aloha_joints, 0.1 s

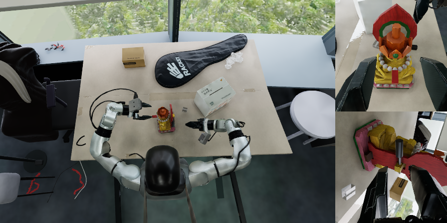R joints -55 -90 55 6 -44 -65 -25, 241 -133 136, 18 85 -49, 0 50 87, 25. L joints -71 66 -34 5 -52 35 -70, 300 57 211, 4 -90 -43, -100 -5 1, 49. Camera 3 -15 1039, 33 -2 -94, -6 -100 0
[-1.238, 1.144, -0.585, 0.094, -0.915, 0.612, -1.221, 0.60, -0.962, -1.568, 0.958, 0.104, -0.761, -1.140, -0.430, 0.30]

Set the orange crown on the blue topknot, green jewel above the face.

[-1.199, 1.183, -0.572, 0.137, -0.896, 0.536, -1.282, 0.61, -0.962, -1.568, 0.958, 0.104, -0.761, -1.140, -0.430, 0.32]
